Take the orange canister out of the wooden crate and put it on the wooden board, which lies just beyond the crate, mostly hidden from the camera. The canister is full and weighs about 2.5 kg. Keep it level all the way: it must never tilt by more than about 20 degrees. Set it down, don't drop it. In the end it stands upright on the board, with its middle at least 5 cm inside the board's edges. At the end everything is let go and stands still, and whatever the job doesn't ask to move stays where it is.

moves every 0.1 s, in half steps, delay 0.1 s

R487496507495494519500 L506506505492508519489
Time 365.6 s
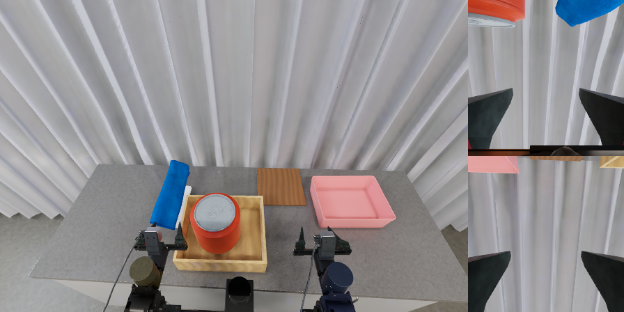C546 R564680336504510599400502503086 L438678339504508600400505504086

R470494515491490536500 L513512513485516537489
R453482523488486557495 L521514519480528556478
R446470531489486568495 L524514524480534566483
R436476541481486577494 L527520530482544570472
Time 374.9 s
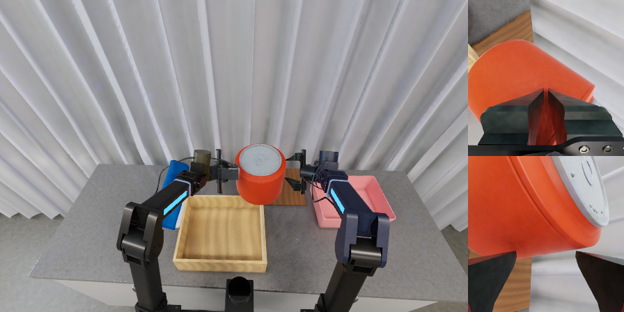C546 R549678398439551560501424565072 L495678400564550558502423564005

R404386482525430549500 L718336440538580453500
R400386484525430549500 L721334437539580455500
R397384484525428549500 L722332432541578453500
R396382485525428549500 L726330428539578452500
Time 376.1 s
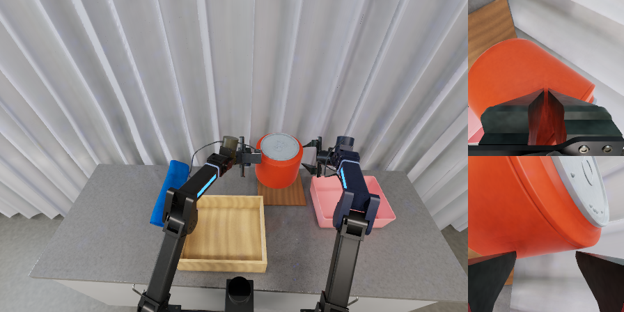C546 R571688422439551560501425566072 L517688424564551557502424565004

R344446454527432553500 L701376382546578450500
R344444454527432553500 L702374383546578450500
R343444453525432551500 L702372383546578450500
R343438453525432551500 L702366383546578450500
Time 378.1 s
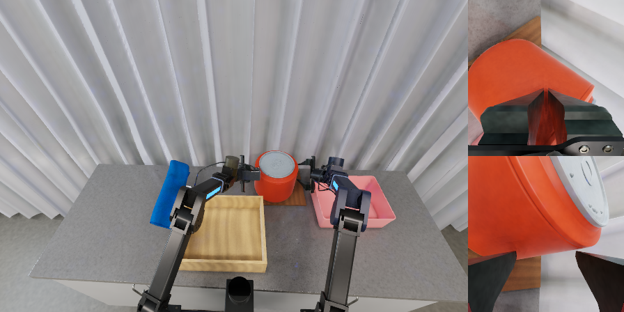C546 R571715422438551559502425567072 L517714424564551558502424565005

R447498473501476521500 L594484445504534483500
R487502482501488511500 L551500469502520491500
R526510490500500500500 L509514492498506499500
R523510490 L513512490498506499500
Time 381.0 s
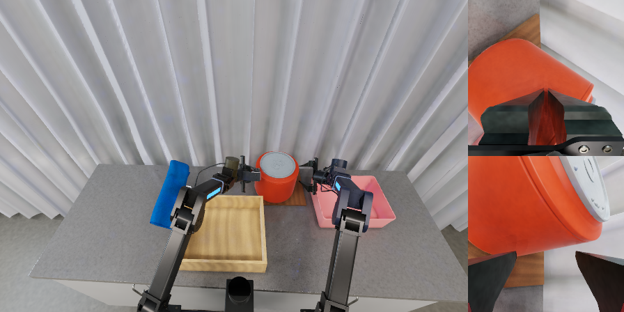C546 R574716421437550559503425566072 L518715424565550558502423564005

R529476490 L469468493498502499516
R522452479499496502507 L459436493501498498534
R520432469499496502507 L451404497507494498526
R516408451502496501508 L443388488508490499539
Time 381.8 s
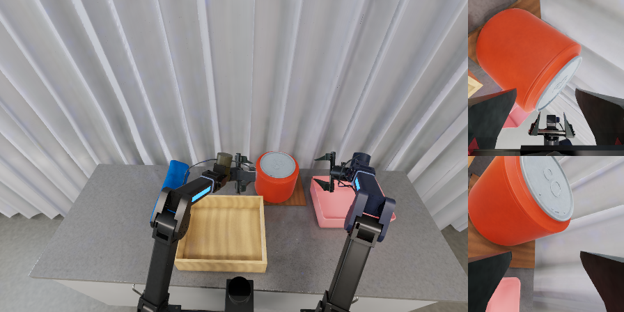C546 R585694407438551560503426567084 L513694406570550550506425566084

R495470468 L461460497506486502500
R494484482 L462474515506486502500
R493490489 L461478525506484502500
R495492493 L465480528506484502500
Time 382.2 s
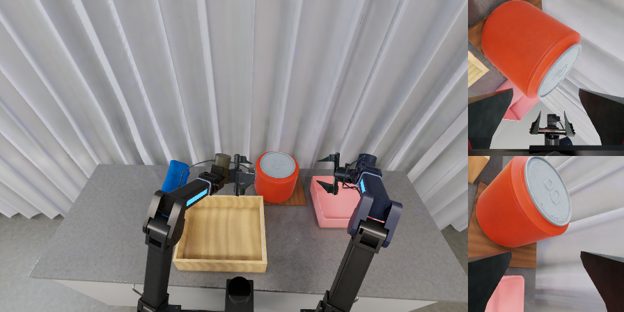C546 R585691404438551559503426567085 L512691403570551550506426566085

R494490495 L465482528506484502500
R494490495 L465480528507486503500
R494490495 L465480528507486503500
R495492496 L472484521506490502500
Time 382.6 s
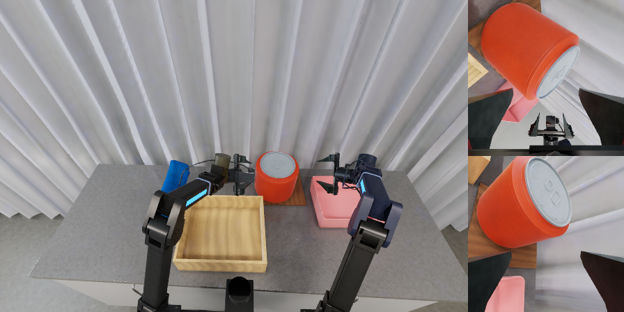C546 R584690403437551559503425567085 L510690404568551553505425566085

R498496499 L483490515503494503500
L494494508
L497494503
hold
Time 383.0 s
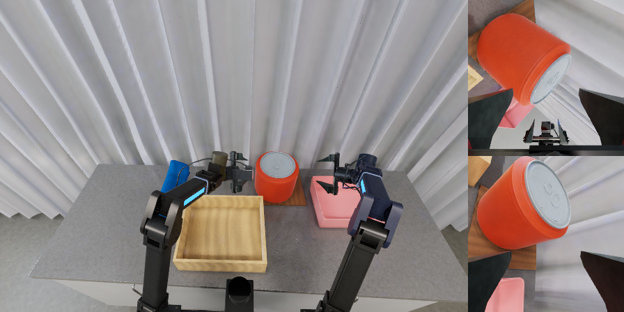C546 R584690403437550559503426567085 L508689406566550555504424565085

hold
hold
hold
hold
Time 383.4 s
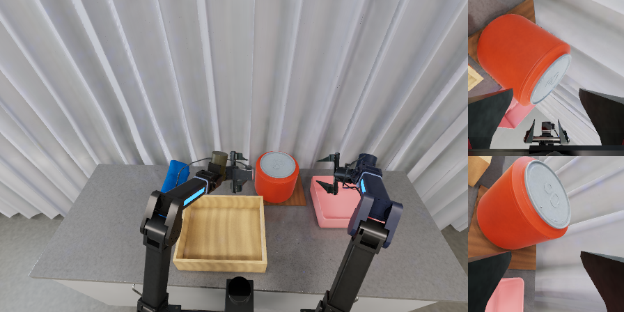C546 R584690403437550559503425567085 L508689406566551555504424565085

hold
hold
hold
hold
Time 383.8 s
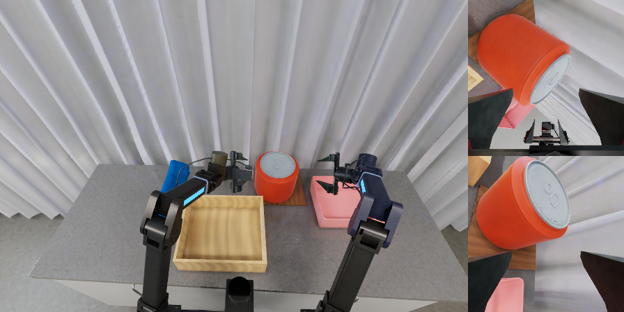C546 R584690403437550559503425567085 L508689406566551555504424565085

hold
hold
hold
hold
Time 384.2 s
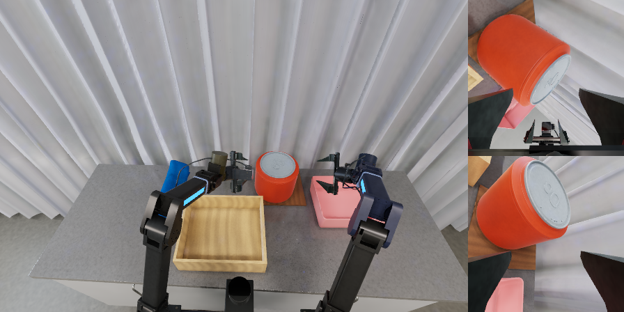C546 R584690403437550559503425567085 L508689406566551555504424565085

done
